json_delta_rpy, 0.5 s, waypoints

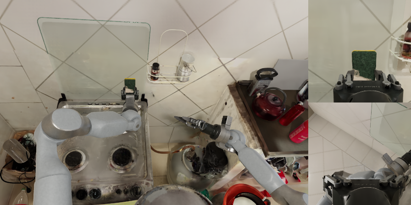R 468 -159 260, 27 92 28, 57 8 -81, 101. L 795 41 91, 96 -1 -27, -1 -100 0, 52. Camera 1 58 957, 61 -13 -78, -9 -99 10

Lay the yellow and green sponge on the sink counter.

{"right": {"position": {"x": 0.1, "y": 0.0, "z": -0.2}, "rotation": {"roll": 0.0, "pitch": 0.1, "yaw": 0.0}, "grip": 1.00}, "left": {"position": {"x": 2.3, "y": -11.6, "z": 3.2}, "rotation": {"roll": -0.1, "pitch": -0.3, "yaw": -0.1}, "grip": 0.11}}
